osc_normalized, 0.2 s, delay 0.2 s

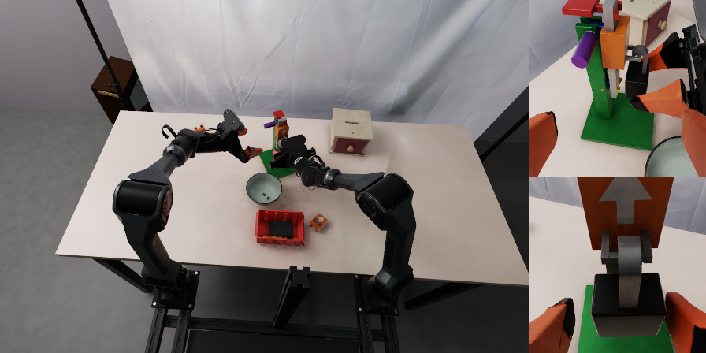R 445 -21 130, 79 35 -50, 40 -92 -1, 67. L 412 94 215, 47 -73 -50, -84 -54 1, 90. Camera -193 48 943, 54 0 -84, 2 -100 2

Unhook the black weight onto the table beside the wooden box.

[0.001, 0.002, 0.001, 0.000, 0.000, 0.000, -0.33, 0.000, 0.000, 0.000, 0.000, 0.000, 0.000, -0.80]
